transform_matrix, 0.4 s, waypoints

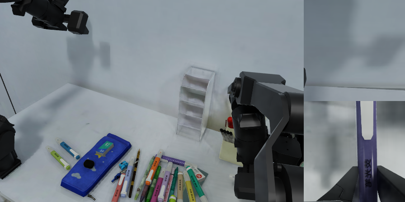R 195 -308 89, 11 -27 -96, -99 -15 -7, 10. L 358 311 290, 78 -1 -63, 0 -100 2, 86. Camera -221 -263 536, 74 38 -56, 45 -89 0
right matrix: 0.121 -0.987 0.107 0.195 -0.952 -0.146 -0.270 -0.308 0.282 -0.069 -0.957 0.089; gripper: 0.010
left matrix: 0.629 0.003 0.777 0.358 0.020 -1.000 -0.013 0.311 0.777 0.023 -0.629 0.290; gripper: 0.086

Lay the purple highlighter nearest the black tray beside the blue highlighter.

right matrix: 0.288 -0.895 0.341 0.171 -0.910 -0.366 -0.193 -0.287 0.297 -0.255 -0.920 0.154; gripper: 0.004
left matrix: 0.628 0.004 0.778 0.358 0.021 -1.000 -0.011 0.311 0.778 0.023 -0.628 0.290
